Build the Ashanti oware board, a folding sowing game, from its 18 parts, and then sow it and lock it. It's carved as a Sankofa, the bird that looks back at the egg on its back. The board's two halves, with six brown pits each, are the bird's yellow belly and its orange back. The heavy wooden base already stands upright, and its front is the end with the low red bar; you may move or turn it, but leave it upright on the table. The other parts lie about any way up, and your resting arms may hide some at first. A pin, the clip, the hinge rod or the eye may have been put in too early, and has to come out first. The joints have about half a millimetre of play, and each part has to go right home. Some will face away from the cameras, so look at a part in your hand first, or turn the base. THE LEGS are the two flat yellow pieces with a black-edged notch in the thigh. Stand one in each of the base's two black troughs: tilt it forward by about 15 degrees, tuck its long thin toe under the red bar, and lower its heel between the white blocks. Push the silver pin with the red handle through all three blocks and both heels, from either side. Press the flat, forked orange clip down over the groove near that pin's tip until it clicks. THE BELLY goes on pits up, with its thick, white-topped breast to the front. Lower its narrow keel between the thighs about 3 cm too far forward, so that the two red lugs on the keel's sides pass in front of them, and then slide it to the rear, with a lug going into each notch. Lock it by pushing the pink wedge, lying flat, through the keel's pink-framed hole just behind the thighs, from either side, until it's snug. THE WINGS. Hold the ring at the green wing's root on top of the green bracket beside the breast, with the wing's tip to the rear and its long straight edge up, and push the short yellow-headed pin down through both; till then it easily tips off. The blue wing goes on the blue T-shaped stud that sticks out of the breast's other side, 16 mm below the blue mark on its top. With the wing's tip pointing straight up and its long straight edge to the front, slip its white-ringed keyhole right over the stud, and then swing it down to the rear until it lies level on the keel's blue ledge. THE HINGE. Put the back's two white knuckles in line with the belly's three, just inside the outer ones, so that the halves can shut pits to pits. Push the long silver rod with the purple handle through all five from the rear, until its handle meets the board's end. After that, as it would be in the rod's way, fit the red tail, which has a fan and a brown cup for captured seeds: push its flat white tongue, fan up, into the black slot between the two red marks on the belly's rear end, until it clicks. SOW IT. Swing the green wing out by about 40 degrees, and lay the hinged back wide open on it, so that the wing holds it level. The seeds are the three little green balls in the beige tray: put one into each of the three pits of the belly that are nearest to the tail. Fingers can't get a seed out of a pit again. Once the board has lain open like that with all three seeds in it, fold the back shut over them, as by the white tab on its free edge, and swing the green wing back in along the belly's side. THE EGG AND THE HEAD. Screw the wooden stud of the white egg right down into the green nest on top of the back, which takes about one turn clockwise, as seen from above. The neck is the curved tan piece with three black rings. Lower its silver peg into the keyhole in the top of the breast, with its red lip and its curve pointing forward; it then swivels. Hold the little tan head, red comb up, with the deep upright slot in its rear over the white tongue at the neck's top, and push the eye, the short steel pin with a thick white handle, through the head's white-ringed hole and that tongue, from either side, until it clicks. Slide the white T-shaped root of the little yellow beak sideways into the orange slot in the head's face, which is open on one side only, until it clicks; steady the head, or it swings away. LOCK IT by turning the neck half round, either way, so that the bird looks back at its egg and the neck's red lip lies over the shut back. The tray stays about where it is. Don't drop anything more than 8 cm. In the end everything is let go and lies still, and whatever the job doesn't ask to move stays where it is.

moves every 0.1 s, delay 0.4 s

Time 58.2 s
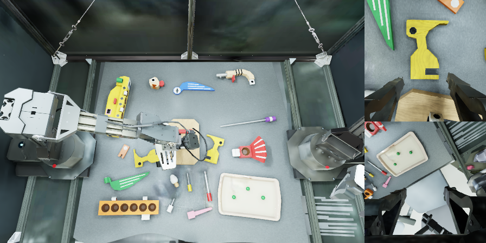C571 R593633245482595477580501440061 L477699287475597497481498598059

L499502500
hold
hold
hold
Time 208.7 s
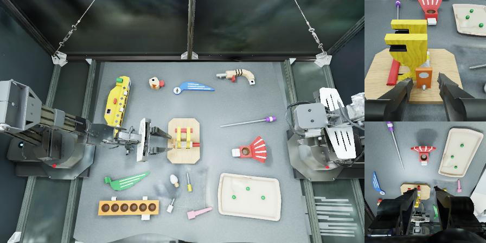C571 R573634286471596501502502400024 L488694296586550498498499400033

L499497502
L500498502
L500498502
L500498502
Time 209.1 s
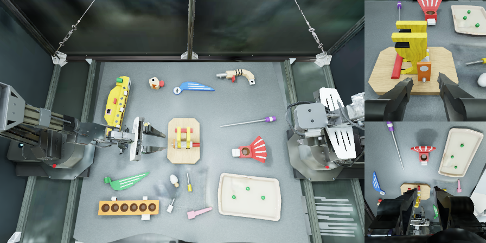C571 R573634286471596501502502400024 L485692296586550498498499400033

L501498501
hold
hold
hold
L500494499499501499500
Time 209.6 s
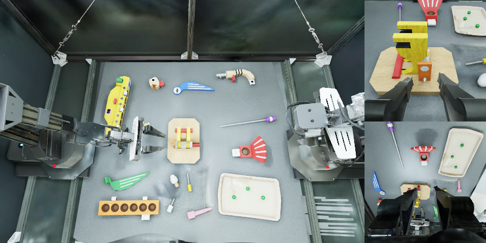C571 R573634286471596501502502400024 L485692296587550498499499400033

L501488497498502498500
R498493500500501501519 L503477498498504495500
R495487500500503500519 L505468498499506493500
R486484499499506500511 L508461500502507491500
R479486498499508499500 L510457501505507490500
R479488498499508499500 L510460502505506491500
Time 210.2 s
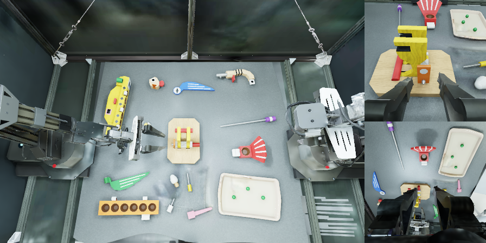C571 R573634286471596501502502400032 L485688295588548495497496400033

R475492497499509499500 L509459502507506490500
R469495497499511499500 L509456503509506489500
R465497496499512499500 L509453503510506489500
R463500495499512500500 L508453502510506489500
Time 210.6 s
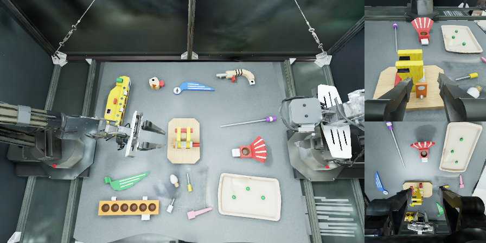C571 R567630286473596503494501400042 L486675295591540489489498401033

R461503493499513500500 L506454501511506489500
R461504493499513500500 L506455501512506489500
R461508493500512501500 L504456500512506489500
R462509492500512501500 L503456499512506489500
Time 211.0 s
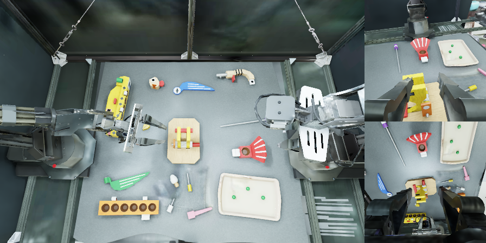C571 R556630285477597505479500402042 L488662296594530486483509402033

R463510492500512501500 L502457498512506490500
R464512491500512501500 L501458497513506490500
R465513490500512502500 L500459496513505490500
R466514491501511502500 L499460496513505491500
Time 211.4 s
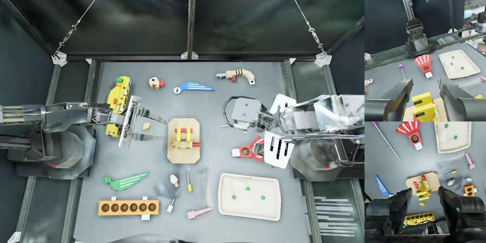C571 R542635282481598507464500407042 L488649295596521483478524406033

R467515490501510502500 L498459495514505491500
R468517490501511502500 L497458494515506490500
R474513491500509503500 L497464495514505491500
R475513491500509503500 L495463493515505491500
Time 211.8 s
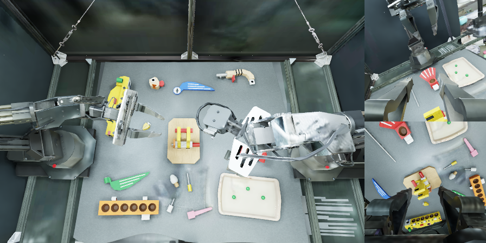C571 R530642279484598510450501413042 L487637294597515479475540412033

R474514491501509504500 L492459491518506490500
R481508493501506503500 L495468493513504492500
R484505494501505503500 L494469492514504493500
R484506495501506504500 L492467490517505492500
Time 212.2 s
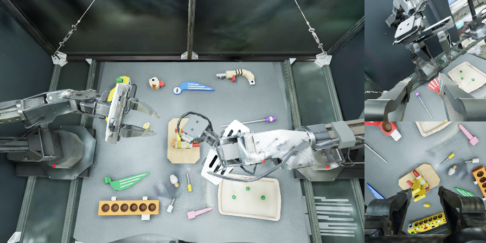C571 R520651276486598513440502420042 L485626291596510475474556421033

R484508495501506503500 L488462486520507491500
R486505494500505504500 L487463485521507491500
R489500495500503504500 L485465485522507491500
R492497497500503504500 L485468486522506492500
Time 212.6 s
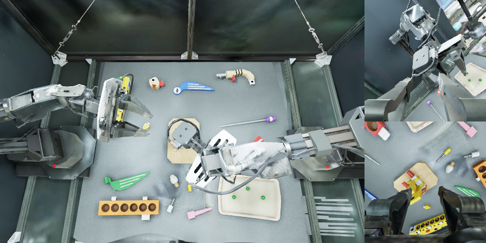C571 R513658274487598515434503425042 L481616288595507470474571434033

R494493499500502503500 L484471486523506492500
R497490500500501503500 L484473485523506493500
R498488500500500503500 L484476485523507494500
R499487501500500503500 L483478484523507494500
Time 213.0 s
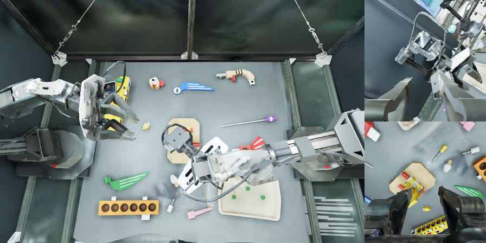C571 R510663272488598516430503429042 L475606282593507463476586455033

R499487501500501503500 L483481485523507494500
R499488501501500503500 L482483485524507494500
R500489501501500503500 L483486487524507495500
R500491500 L483487488524507496500
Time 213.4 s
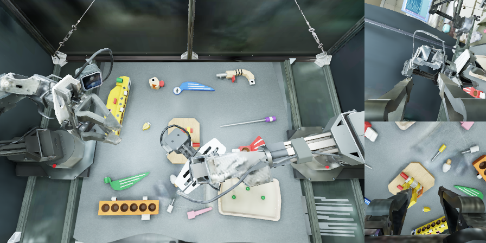C571 R509663272488598516430503429042 L468599276590513458479596484033

R500492500 L483490490524507497500
R500495499 L483492491524507497500
R500497500 L483494494524507498500
L484496495524507499500
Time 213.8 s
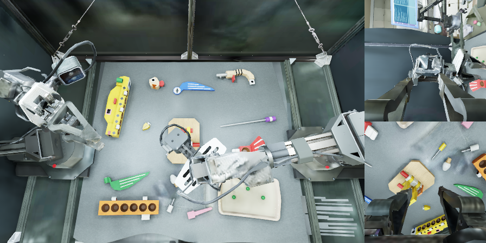C571 R509662272487598517430503429042 L462597272587520456481598508033

L484498498524507500500
L485499500524507500500
L486502502523507501500
L486503504523507501500
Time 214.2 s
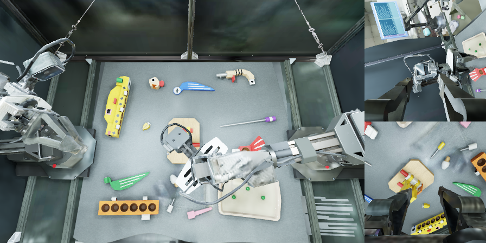C571 R509660272486598517430502429042 L453597269583534456483591539033

L487505506523508503500
L488505508523508504500
L491508510522508505500
L492510511521508506500
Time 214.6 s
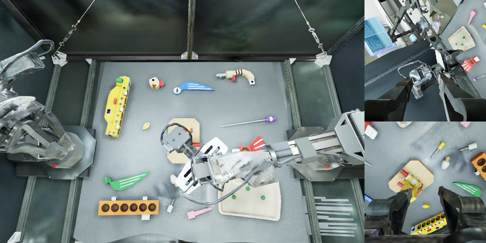C571 R509660272485598517430502429042 L448599270579546460484579559033

L494512513521508507500
L496513514521508509500
L498514514520508510500
L499515514519509510500
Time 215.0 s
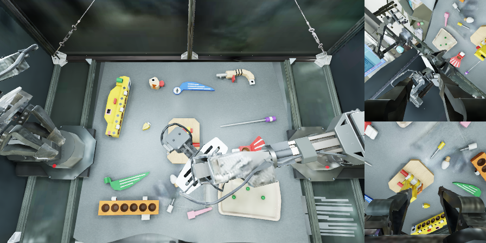C571 R509660272485597517430502429042 L441603273572561467485560579033

L500517514519509511500
L502518515518509511500
L505521513518510512500
L506522514517509513500
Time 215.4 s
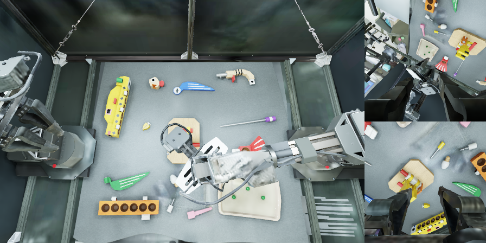C571 R509660272485597517430502429042 L438609277560576477487538591033

L508527513515509513500
L509529513514508512500
L509521509509505508500
L508519506506505506500
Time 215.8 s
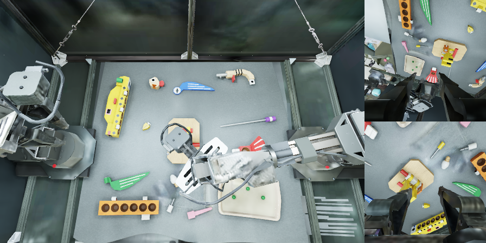C571 R509660272485597517430502429042 L437617283544589489493515599033

L508518506505504505500
L509518506504503504500
L510516507504502503500
L508510505503502502500
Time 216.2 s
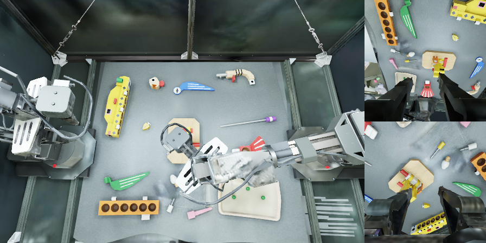C571 R509660272485597517430502429042 L437624286536593496497506600033

L508508503
L507508503
L508508504
L507508504
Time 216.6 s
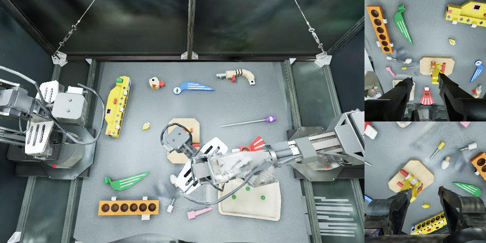C571 R509660272485597517430502429042 L438629288532595498499502600033

L508508504
L507508504
L507505503
L505502501
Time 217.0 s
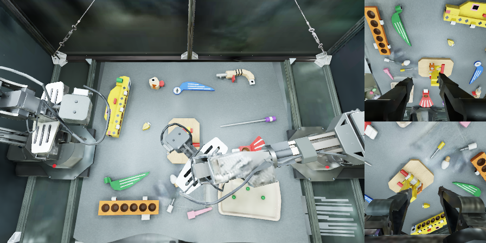C571 R509660272485597517430502429042 L439632289531595499499501600033

L505500500
L505500500
L505500500
L505499500
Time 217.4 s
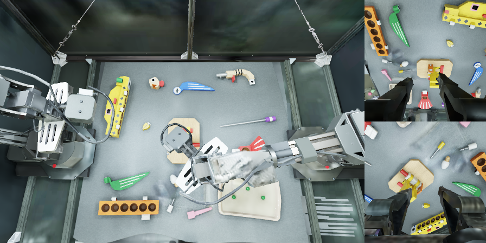C571 R509660272485597517430502429042 L440634290531595499499501600033

L504499500
L503500500
L502499500
hold
hold
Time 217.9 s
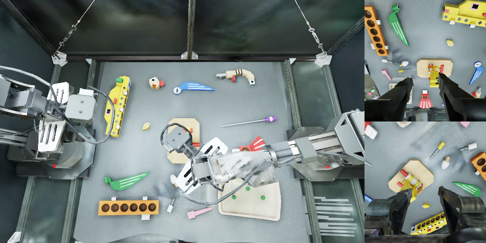C571 R509660272485597517430502429042 L440634290531595499500501600033

hold
L501498500
hold
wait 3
R498505499500502500500
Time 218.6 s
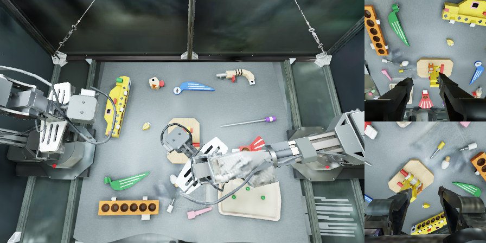C571 R509660272485597517430502429042 L441634290531595499500501600033

R494509498500503500500
R489518495500504500500
R485527492501505499500
R482535490501507499500
R481540488501507499500
R484533491501506500500
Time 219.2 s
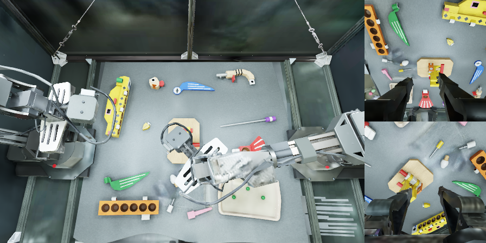C571 R507663271485597517426500432043 L441634290531595499500501600033

R486534491502505500500
R485538492502506500500
R485539491502506499500
R487541490501506499500
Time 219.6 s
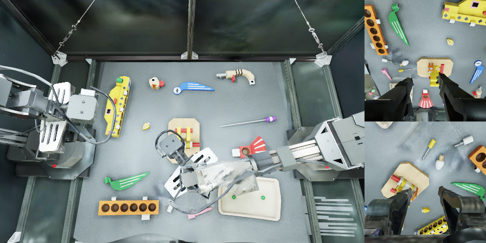C571 R502672268486597518421500438042 L441634290531595499500501600033

R487542492501506500500
R491533494501504500500
R494532495501503500500
R494532497501503500500
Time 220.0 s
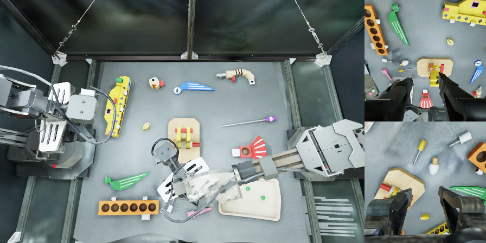C571 R497683265487597521416501445043 L441634290531595499500501600033

R497526498
R499524501
R500524503501499498500
R501522503
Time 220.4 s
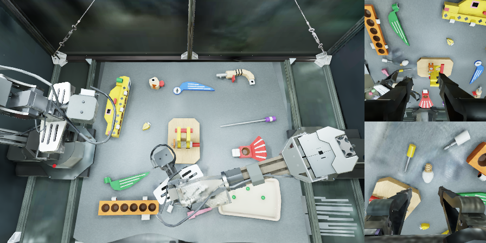C571 R494694263487597522413500450043 L441634290531595499501501600033

R502522505502498497500
R502521506502498498500
R503521507501498498500
R503519506501498497500
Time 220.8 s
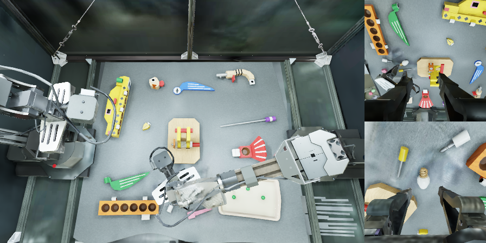C571 R492699262486597521413499450043 L441634290531595499501501600033

R504518507501499497500
R504517507501499497500
R503516507
R504517508501500497500
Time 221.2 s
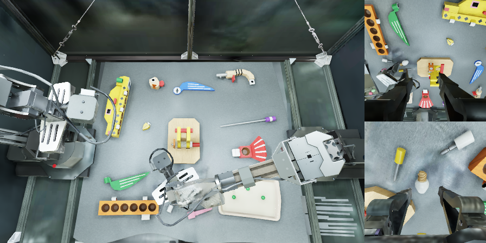C571 R491702262485597521414498448043 L441634290531595499501501600033

R504517508502500497500
R505514507502500497500
R505511507501500497500
R505510507
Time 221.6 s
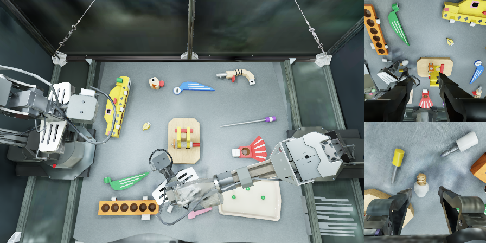C571 R491705263485597521415498448043 L441634290531595499501501600033

R505510506
R505509505
R504507505
R502504503
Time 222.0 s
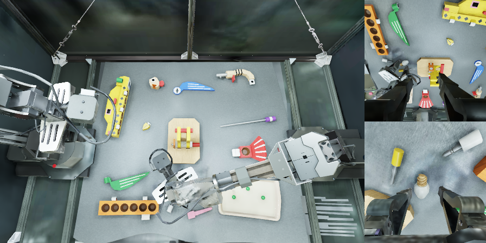C571 R491706263485597521415499448043 L441634290531595499501501600033

R501502502
R501502500
hold
hold
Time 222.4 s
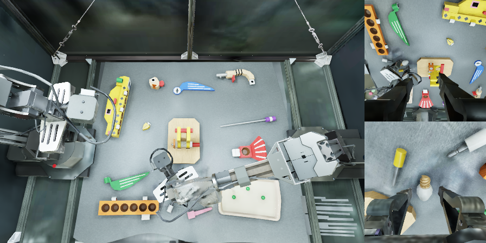C571 R492708264487597522415501448043 L441634290531595499501501600033

hold
R500500500500500500460
R500499500500500501460
R500500500500500500471
R500499500500500500476
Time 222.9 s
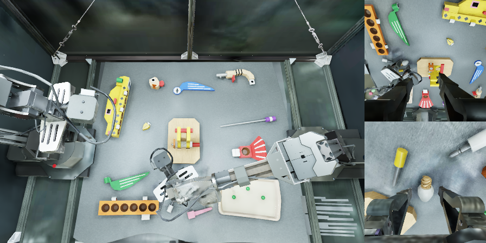C571 R492708264488597522415501448043 L441634290531595499501501600033

R500500501500500500476
R500499500500500500476
R500495500
R500491500
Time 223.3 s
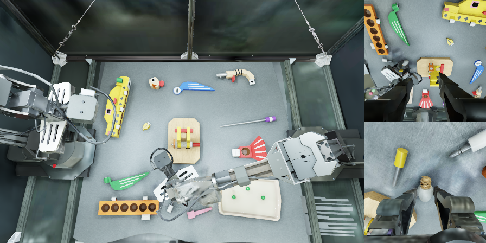C571 R492708264488597522415501448025 L441634290531595499501501600033

R500486500
R498480499
R496476499
R494472498499500504490
R493475497499500504490
R493481498499500504490
R494484498499500503490
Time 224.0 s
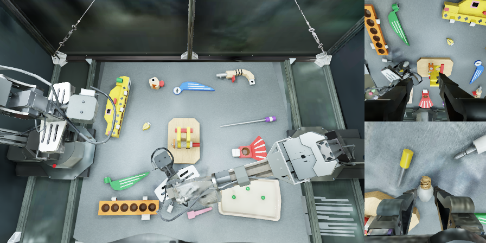C571 R494707265491597523415505448025 L441634290531595499500501600033

R494485498499500504490
R494486498499500504490
R494486498499500503490
R495490499
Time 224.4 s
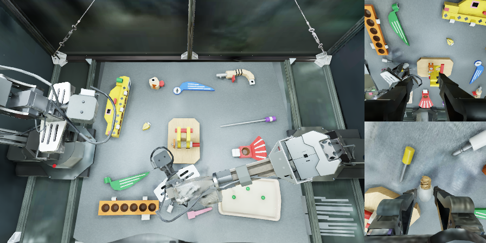C571 R494705265491597523415504448025 L441634290531595499500501600033

R497493499
R499497500
R499498500
hold
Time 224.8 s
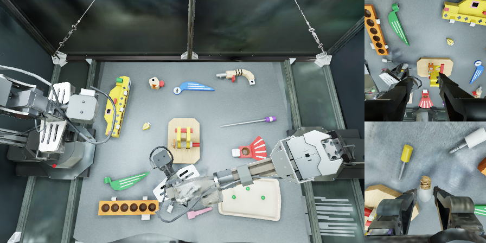C571 R493702264489597522415502448025 L441634290531595499500501600033

hold
hold
hold
R501494499
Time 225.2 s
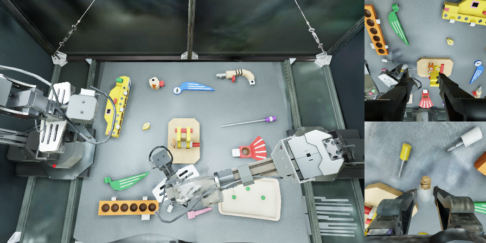C571 R492701264488597522415501448025 L441634290531595499500501600033

R503488497
R510483492
R516481489
R528486481500500500490
R537493477
R533499480501501499490
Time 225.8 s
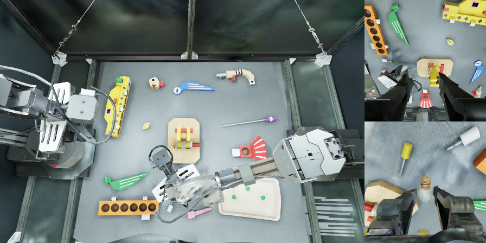C571 R493697265488597522414501448025 L441634290531595499500501600033

R533504483
R537509485
R534510488
R535515488501500498490
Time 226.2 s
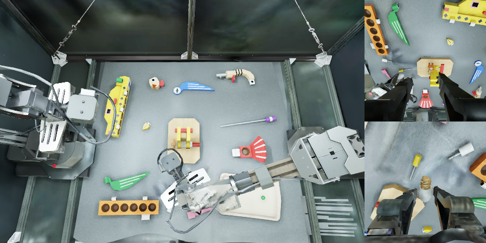C571 R502691258487597522414499449025 L441634290531595499500501600033

R536519489
R527517493
R523519495
R522522497502501498490
